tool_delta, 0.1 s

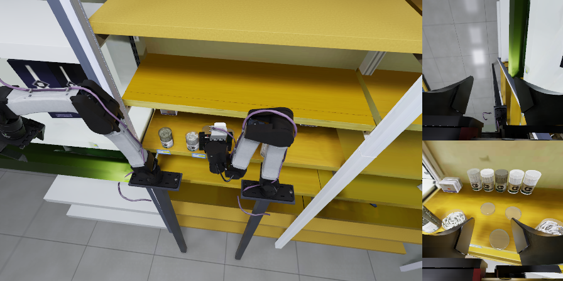R 13 737 607, -4 4 100, 100 4 4, 78. L -634 637 468, -47 87 14, 19 -6 98, 87. Camera 841, 0 79 62, 100 0 0

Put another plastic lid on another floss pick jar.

R475514516497496493499 L500500500500500500500
